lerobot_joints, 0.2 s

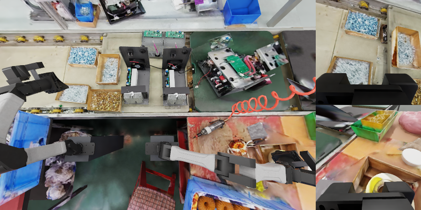R joints -99 147 125 -17 -32 -23, -26 -895 105, 42 -73 -54, -87 -49 -2, 18. L joints 16 85 63 -34 17 3, 342 301 182, 59 -13 -80, 7 -98 21, 23. Camera 82 -227 853, 23 0 -97, -1 -100 0
{"right_j1.pos": -99.3, "right_j2.pos": 147.4, "right_j3.pos": 125.1, "right_j4.pos": -17.2, "right_j5.pos": -32.2, "right_j6.pos": -22.7, "right_grip.pos": 24, "left_j1.pos": 15.9, "left_j2.pos": 85.3, "left_j3.pos": 63.1, "left_j4.pos": -34.2, "left_j5.pos": 17.0, "left_j6.pos": 3.4, "left_grip.pos": 31}

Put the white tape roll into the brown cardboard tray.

{"right_j1.pos": -99.4, "right_j2.pos": 147.7, "right_j3.pos": 125.6, "right_j4.pos": -18.1, "right_j5.pos": -32.3, "right_j6.pos": -22.5, "right_grip.pos": 0, "left_j1.pos": 15.9, "left_j2.pos": 85.3, "left_j3.pos": 63.1, "left_j4.pos": -34.2, "left_j5.pos": 17.0, "left_j6.pos": 3.4, "left_grip.pos": 32}
